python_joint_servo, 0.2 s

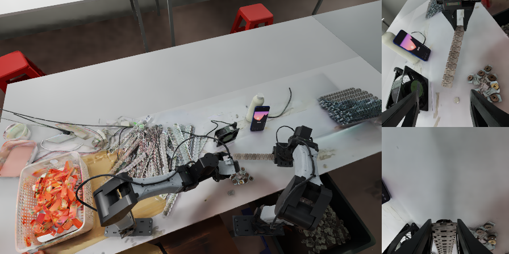R joints -28 85 59 -51 -12 66, 278 -385 104, 29 8 -95, -96 6 -29, 30. L joints -63 96 56 14 -3 28, 231 -156 175, 46 -78 -43, -86 -26 -44, 59. Camera -88 4 974, 53 0 -85, -1 -100 -1
right.servo_j([-0.489, 1.482, 1.021, -0.885, -0.206, 1.161])
right.gripper.move(0.030)
left.servo_j([-1.103, 1.675, 0.977, 0.250, -0.055, 0.487])
left.gripper.move(0.059)

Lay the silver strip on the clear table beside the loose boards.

right.servo_j([-0.594, 1.613, 1.138, -0.995, -0.235, 1.153])
right.gripper.move(0.000)
left.servo_j([-1.098, 1.671, 0.973, 0.218, -0.042, 0.491])
